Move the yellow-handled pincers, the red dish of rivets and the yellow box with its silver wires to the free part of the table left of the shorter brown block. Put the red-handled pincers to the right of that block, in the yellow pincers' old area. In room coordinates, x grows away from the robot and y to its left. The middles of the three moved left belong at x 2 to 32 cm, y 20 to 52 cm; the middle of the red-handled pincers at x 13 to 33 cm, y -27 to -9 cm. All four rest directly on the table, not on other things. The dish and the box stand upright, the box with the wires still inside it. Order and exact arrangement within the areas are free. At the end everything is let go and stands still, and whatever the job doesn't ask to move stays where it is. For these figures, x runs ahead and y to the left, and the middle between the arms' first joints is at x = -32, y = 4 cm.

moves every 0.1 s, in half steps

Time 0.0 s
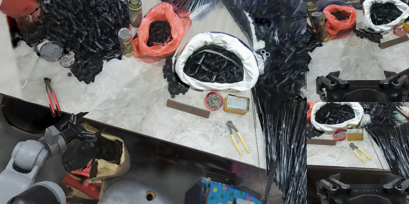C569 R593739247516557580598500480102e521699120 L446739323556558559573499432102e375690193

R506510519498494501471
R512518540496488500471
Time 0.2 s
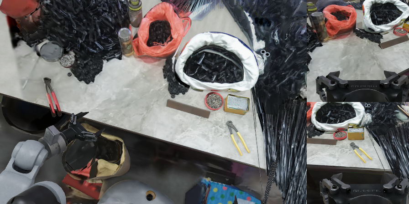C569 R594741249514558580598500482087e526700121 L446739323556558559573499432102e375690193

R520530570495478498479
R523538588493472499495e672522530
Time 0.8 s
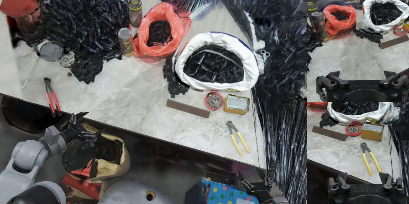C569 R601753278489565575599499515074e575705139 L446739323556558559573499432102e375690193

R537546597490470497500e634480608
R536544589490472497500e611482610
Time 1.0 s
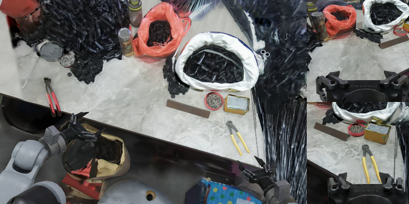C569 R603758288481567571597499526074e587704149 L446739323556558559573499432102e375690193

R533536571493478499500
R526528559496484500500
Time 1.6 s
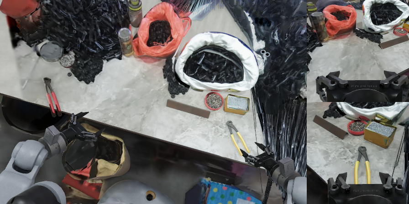C569 R608764300473571565592500539074e597705168 L446739323556558559573499432102e375690193

hold
hold
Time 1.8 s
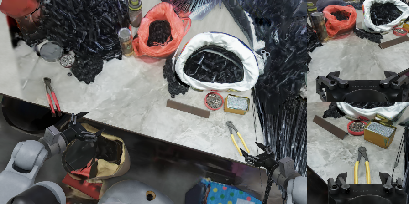C569 R608764301473571565592500539074e597705168 L446739323556558559573499432102e375690193

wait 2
R493518514500498500500
R486534529500496500500
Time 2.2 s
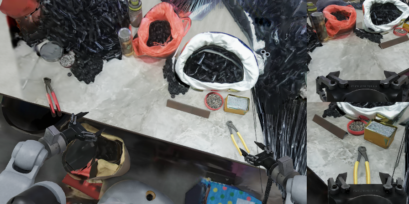C569 R608766302472571565592500540074e597706170 L446739324556558559573499432102e375690193

R480548541
R480552547501496502500
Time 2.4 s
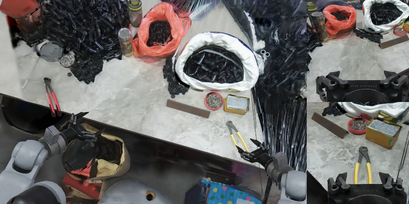C569 R605771307471571564591500541074e596709175 L446739324556558559573499432102e375690193

R481552544
R483548539
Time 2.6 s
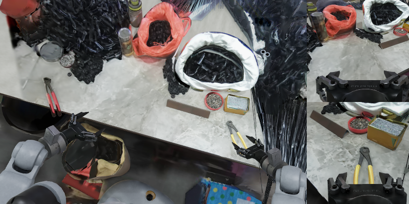C569 R604775310470571564591500542074e595711179 L446739324556558559573499432102e375690193

R488538529
R492528523
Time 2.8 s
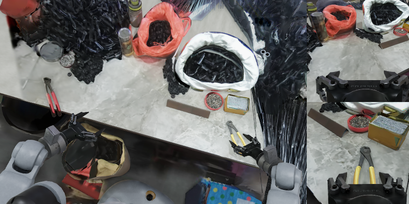C569 R602780314470571564591501542074e593713183 L446739324556558559573499432102e375690193

R498514512499502498460
R500502504499502498460
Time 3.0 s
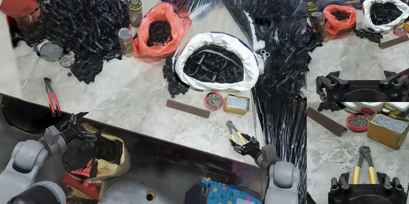C569 R602781315471571564591500541057e593714184 L446739324556558559573499432102e375690193

R500498500502500499460
R500500500502500499460
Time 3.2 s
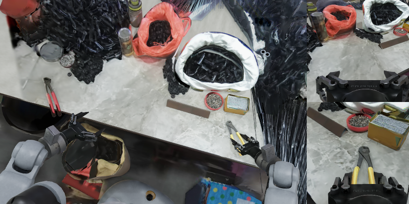C569 R602781315471571564591500542050e593714184 L446739324556558559573499432102e375690193

R502500499500500500460
R502500499500500500460
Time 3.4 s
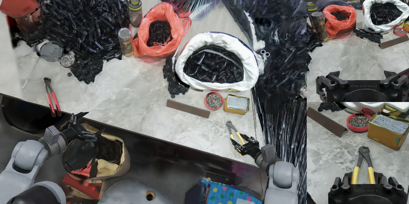C569 R602781315471571564591500542050e593714183 L446739324556558559573499432102e375690193

R502482499
R502464499
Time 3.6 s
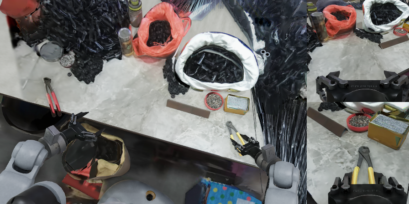C569 R602779314471571564591500541050e593713183 L446739324556558559573499432102e375690193

R501446504
R501442504
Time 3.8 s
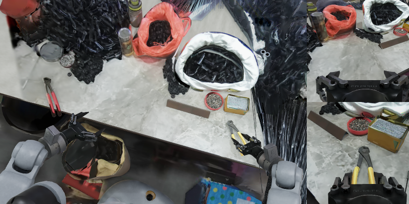C569 R602775314471571564591500541050e594712182 L446739324556558559573499432102e375690193

R502450506
R501462504
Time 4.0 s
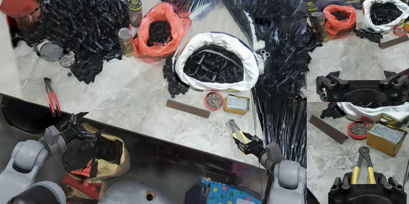C569 R602772314471571564591500541050e595711182 L446739324556558559573499432102e375690193

R500478504
R500488504
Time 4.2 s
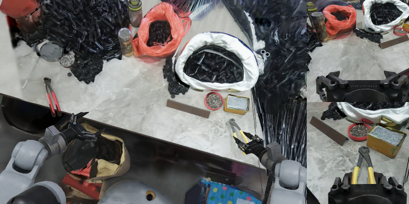C569 R602770314471571564591500541050e595711181 L446739324556558559573499432102e375690193

R501492502
R501494502
R501494502
R501496502
R501496502
R501496502
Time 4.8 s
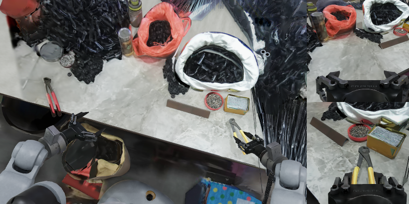C569 R602769315471571564591500541050e595711181 L446739324556558559573499432102e375690193

hold
hold
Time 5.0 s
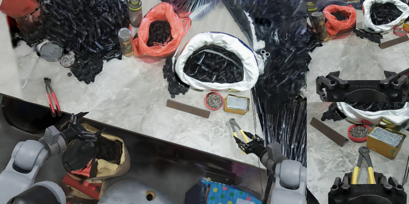C569 R602769315471571564591500542050e595711182 L446739324556558559573499432102e375690193

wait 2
R476496514
R453492528
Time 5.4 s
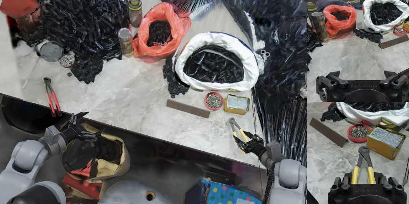C569 R600768316471571564591500541050e595711182 L446739324556558559573499432102e375690193

R412488549501500502490
R390486559
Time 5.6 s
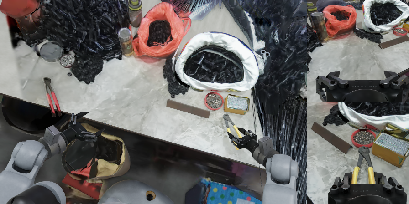C569 R591767321472571564592500540050e592714185 L446739324556558559573499432102e375690193

R372480567501500502490
R372480569
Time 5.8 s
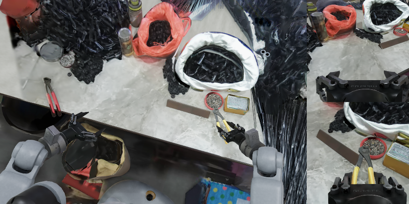C569 R579765328471570565592501539050e591715190 L446739324556558559573499432102e375690193

R371482570502500499490
R385494557498498494490
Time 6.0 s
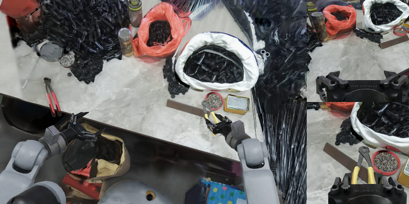C569 R566763336472569566593502538050e598709197 L446739324556558559573499432102e375690193

R384502555498498494490
R380500561e508466600
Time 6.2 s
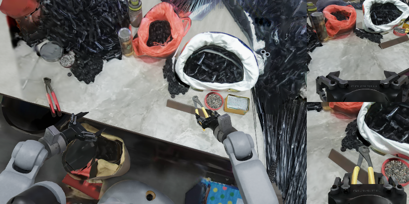C569 R558763340473570566593501537050e600705203 L446739324556558559573499432102e375690193

R375502564e487480607
R380504566500498496490
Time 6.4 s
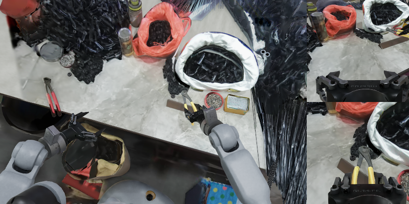C569 R543763348473570566593500537050e598703216 L446739324556558559573499432102e375690193

R380512566499500498490
R375516565
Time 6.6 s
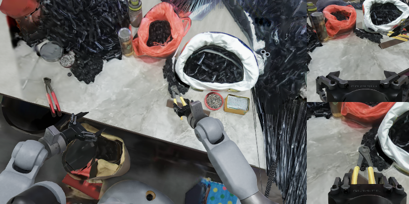C569 R530763355473570566593500537050e593704226 L446739324556558559573499432102e375690193

R380518566499502498490
R380520566
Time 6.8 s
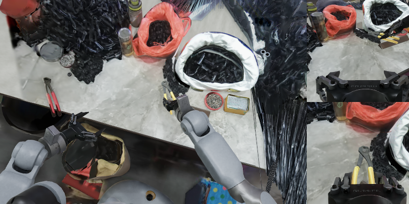C569 R522765360475571566593500536050e587706233 L446739324556558559573499432102e375690193

R382522561
R393526561500502500490e416494579
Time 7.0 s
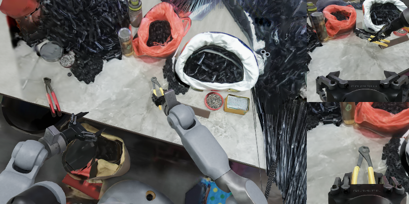C569 R507767368474570566593501536050e576707243 L446739324556558559573499432102e375690193

R430548541e442488558
R462566524
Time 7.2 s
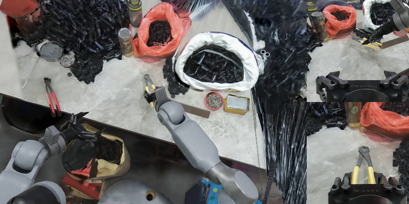C569 R500771372474570567593501536050e570706248 L446739324556558559573499432102e375690193

R494568507
R497552499
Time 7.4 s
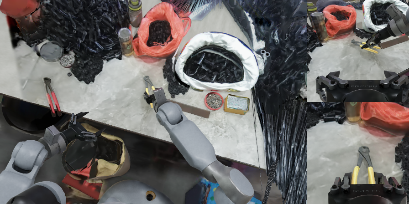C569 R500777373475570567594500535050e568706249 L446739324556558559573499432102e375690193

R499526496499500498520e500490511
R497512497499500498520e504486511
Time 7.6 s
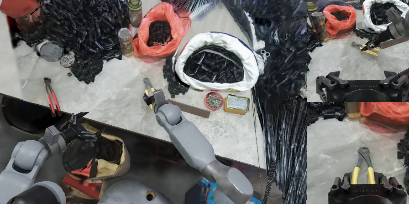C569 R499779373475570566594501535058e568706250 L446739324556558559573499432102e375690193

R501500502501498497517
R501506497499500498506
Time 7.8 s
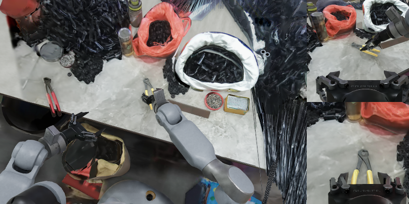C569 R499778373475570567593500535068e568705250 L446739324556558559573499432102e375690193

R501508497
R501508497
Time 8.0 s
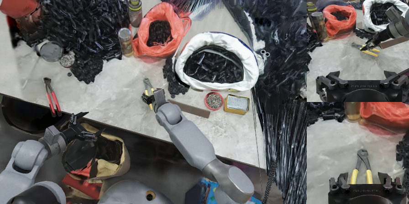C569 R499778373475570567594500535069e568705250 L446739324556558559573499432102e375690193

R499506496
R499504496
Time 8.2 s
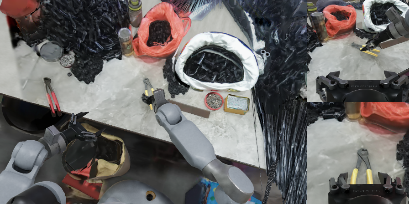C569 R499779373475570566594500535069e568705251 L446739324556558559573499432102e375690193

hold
hold
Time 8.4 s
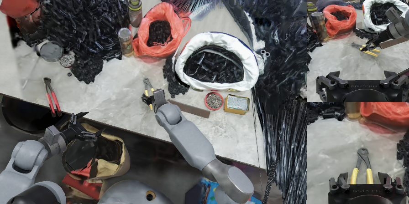C569 R499779373475571566594500535069e568705250 L446739324556558559573499432102e375690193

hold
hold
R503476490 L478508511498490501466
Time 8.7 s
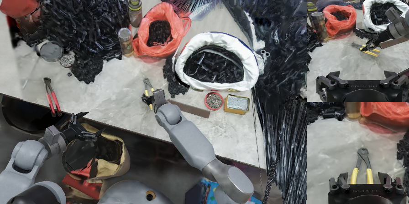C569 R499779372476571566594499535069e569705250 L446739324555558560574499433098e375690193

R507452480 L457516522496480501466
R517426474 L427524538496466501474e504498494
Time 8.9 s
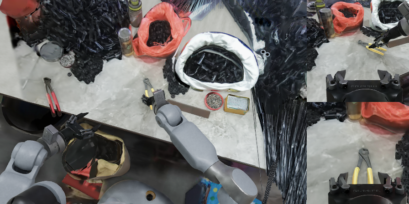C569 R500774369476571566594499535069e572704249 L440741327549559564580499440072e377691192

R527414470501504502500e561466486 L409530548494458500492e502502499
R565430467499522503522e560478472 L398542546490454502500
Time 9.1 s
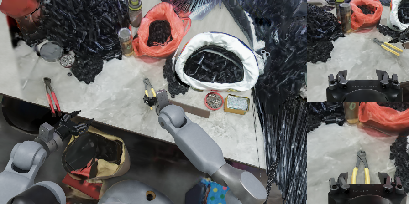C569 R502768367476572566594501533069e576702247 L433744330541560568586498450068e376691192

R601450466496536501522 L394540552493452503500
R617472459493546503515 L394538554494450502500e519546520
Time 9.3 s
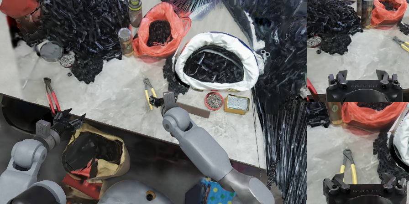C569 R516762362489573567599501516089e582703241 L419749337524563574596498471068e381697193

R621474462491548504500 L394538554494450500500e490526539
R621476462491548506500e527506461 L397542550492452501500
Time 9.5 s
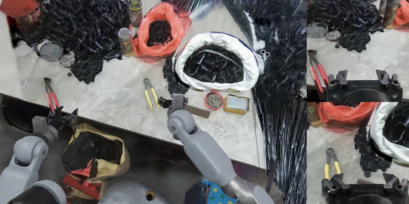C569 R525761359497575566600502503090e583706237 L410751341514565575599497484068e380699196

R626474464493550505500e530496468 L394542552492452501500
R628474465493550503500 L402540551492454501500e478528569
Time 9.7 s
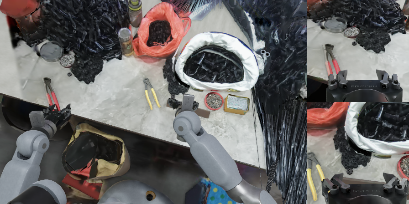C569 R538759355508577563599503484090e586705234 L399755347500567575600497503068e380704201

R624474465493550503500 L405538547493458503500e484530571
R626478464493550503500 L424530537494466502500
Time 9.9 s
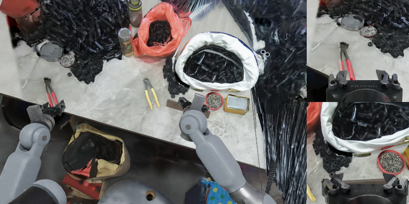C569 R551757351518579558594503466090e587706232 L389759352487569572598499518068e378706209

R626480464493550503500e529478491 L439526531494472500500
R627480468493552505500e528472500 L456520524496478500500e486508545
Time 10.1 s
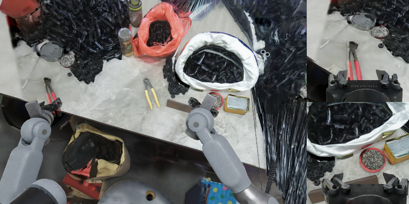C569 R563755347527582551586503450090e589705231 L383761355480570568596499529068e380711214

R631476473494554502500 L461516520498482501500e473492539
R613484480497556503500 L477512507496492501500
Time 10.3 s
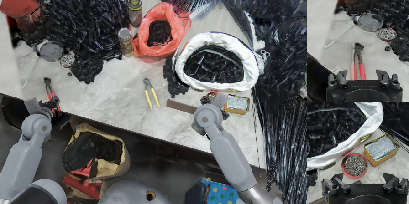C569 R579753343538583541571502430090e591702232 L378763357475571566593500536068e376710218

R597490489498558505500 L494508500
R574496502501556508500e536406552 Le465468510
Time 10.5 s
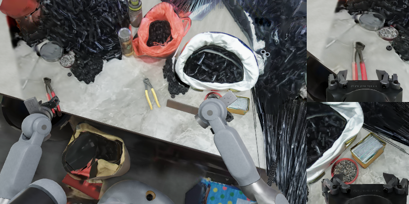C569 R585753342541585532555505417090e593697235 L378763357475571566593500536068e375709219

R582490512504556500500 Le455456512
R561500518505556502500 L497502499
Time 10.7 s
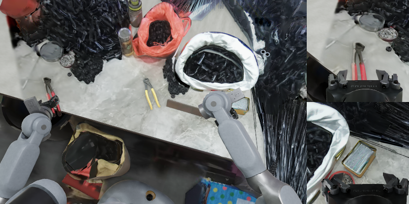C569 R593753343546585525537507407090e594689241 L378763357475571566593500536068e371705220

R538508524507556506500e478448563 L499504498
R529506529509554505500 Le460456514
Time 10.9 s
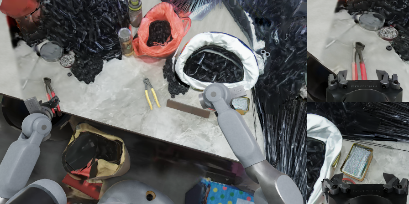C569 R595754345548586518517511402090e592685247 L378763357475571566593500536068e370704221

R528508532510552504500 Le447440519
R519510527509544505500 L497502497
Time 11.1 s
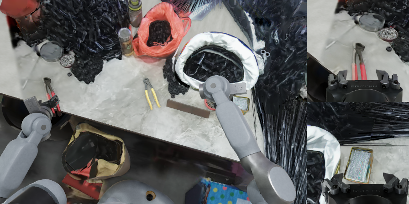C569 R597755348549586512500514401090e587683252 L378763357475571566593500536068e367700222

R516508519506538504500e463478543 L500504496
R512504514505528502500e477472533 Le466456516
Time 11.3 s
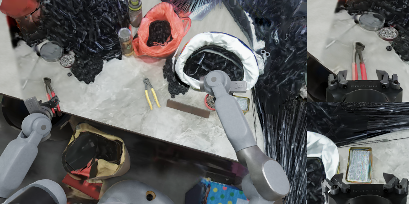C569 R597757349548587508489515402090e584682255 L378763357475571566593500536068e367700222

R516498513504518500500 Le461448520
R511498506503510501500
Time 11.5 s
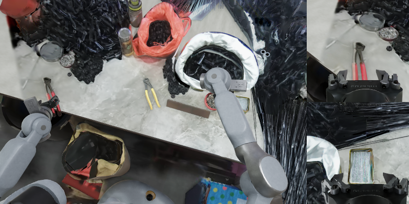C569 R599757351549587506482517403090e582680258 L377763357474571566593500536068e363695224

R506498504
R501496504
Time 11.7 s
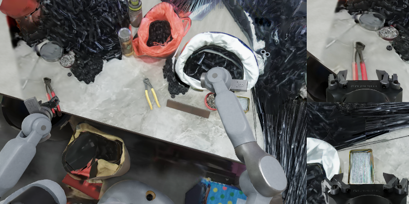C569 R599757351549587506482517403090e582680258 L378763357475571566593500536068e363695224

R501496504
R501496504
